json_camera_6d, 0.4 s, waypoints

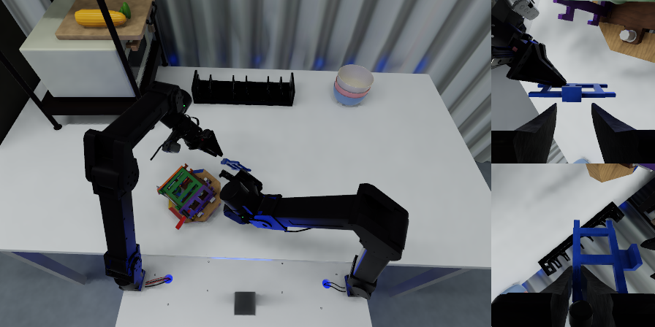R -7 25 865, -12 -53 84, -76 -49 -43, 9. L -86 -32 851, 71 59 39, -48 -1 88, 37. Camera 853, 1 -56 -83
{"right": {"position": [-0.007, 0.025, 0.865], "rotation": [-0.641, 0.687, 0.343, -0.758, -0.494, -0.425], "gripper": 0.009}, "left": {"position": [-0.086, -0.032, 0.851], "rotation": [-0.519, 0.809, -0.277, -0.480, -0.008, 0.877], "gripper": 0.037}}

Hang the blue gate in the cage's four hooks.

{"right": {"position": [-0.007, 0.026, 0.865], "rotation": [-0.641, 0.687, 0.343, -0.758, -0.495, -0.424], "gripper": 0.000}, "left": {"position": [-0.059, -0.016, 0.861], "rotation": [-0.523, 0.810, -0.264, -0.483, -0.027, 0.875], "gripper": 0.037}}
